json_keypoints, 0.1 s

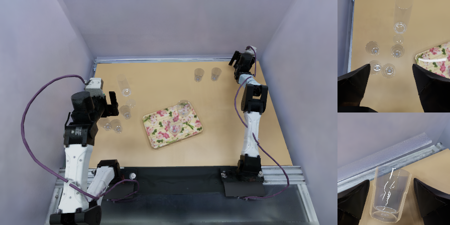R 720 -437 32, 91 -31 -28, -35 -93 -13, 83. L 256 308 277, 88 -2 -48, -2 -100 0, 82. Camera -160 35 948, 48 1 -88, -1 -100 -1
{"right": {"points": [610.7, -399.7, 64.6, 738.2, -389.1, 38.4, 701.9, -484.2, 24.7]}, "left": {"points": [151.0, 310.1, 335.1, 255.3, 257.1, 277.6, 257.3, 358.7, 277.3]}}

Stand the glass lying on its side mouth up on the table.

{"right": {"points": [617.8, -402.7, 55.3, 744.2, -395.6, 26.5, 707.3, -487.0, 13.5]}, "left": {"points": [151.0, 310.0, 335.2, 255.1, 256.6, 277.8, 257.3, 358.7, 277.5]}}
